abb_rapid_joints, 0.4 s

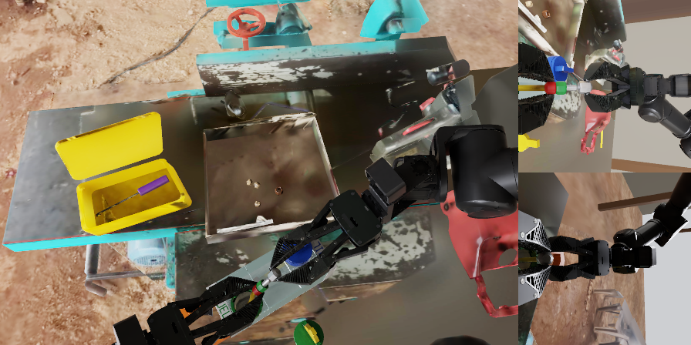R joints 93 -103 -56 -120 -55 -21 35, 291 -65 165, -3 96 -27, 100 2 -2, 17. L joints -47 65 -88 -118 45 -16 -25, 289 -23 126, 3 -98 -18, -100 -3 0, 15. Camera 173 34 757, 42 -23 -88, -48 -88 0
T_ROB_R: MoveAbsJ [92.8,-103.0,-56.1,-120.4,-55.2,-21.2,35.3], vmax, fine, tool0;
T_ROB_R: g_MoveTo 17.1;
T_ROB_L: MoveAbsJ [-46.6,65.2,-87.5,-117.6,45.0,-16.0,-25.0], vmax, fine, tool0;
T_ROB_L: g_MoveTo 15.1;

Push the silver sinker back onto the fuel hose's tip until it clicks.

T_ROB_R: MoveAbsJ [94.5,-106.0,-55.8,-119.1,-54.4,-22.3,32.9], vmax, fine, tool0;
T_ROB_R: g_MoveTo 0.0;
T_ROB_L: g_MoveTo 0.0;
